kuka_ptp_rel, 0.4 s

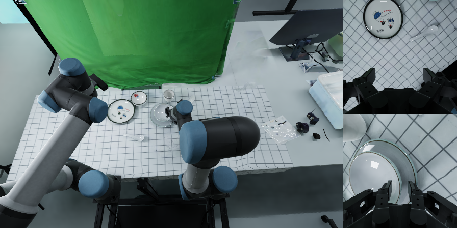R joints -174 -80 142 -169 -78 55, 401 -62 52, 26 25 -93, -68 -64 -36, 30. L joints -205 -116 114 -86 -89 18, 331 297 317, -2 3 -100, -67 -74 -1, 85. Camera -118 -45 1088, 47 -2 -88, -3 -100 1

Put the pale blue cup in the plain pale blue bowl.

R: PTP_REL {A1 -1.15, A2 -9.48, A3 0.15, A4 11.67, A5 -0.98, A6 -1.50}
R: GRIP(70.0)
